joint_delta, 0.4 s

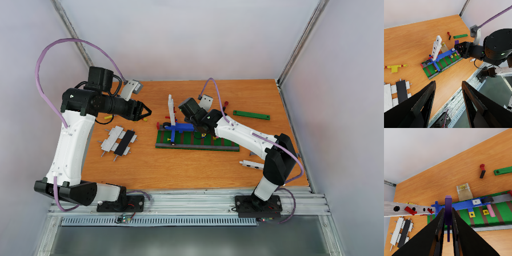R joints 50 96 82 -37 32 58, 350 -29 213, 74 7 -67, -20 -93 -31, 9. L joints -11 77 101 -81 31 10, 261 167 355, 36 -60 -71, -57 -75 34, 47. Camera -173 -9 944, 52 0 -85, 0 -100 0

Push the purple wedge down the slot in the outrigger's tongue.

R569380354604560530491 L443609591444576504501
